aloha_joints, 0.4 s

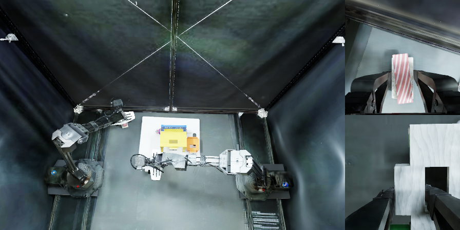R joints -7 30 -14 5 49 -9, 43 104 92, -3 40 -91, 100 2 -2, 25. L joints 55 14 30 27 36 -75, 346 293 17, 33 10 -94, 31 -95 1, 36. Camera -177 10 1254, 42 -2 -91, 2 -100 3
[0.964, 0.239, 0.520, 0.479, 0.625, -1.303, 0.57, -0.120, 0.521, -0.241, 0.094, 0.855, -0.155, 0.40]

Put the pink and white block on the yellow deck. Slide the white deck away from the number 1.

[0.968, 0.212, 0.502, 0.452, 0.656, -1.269, 0.00, -0.223, 0.610, -0.397, 0.133, 0.931, -0.252, 0.00]
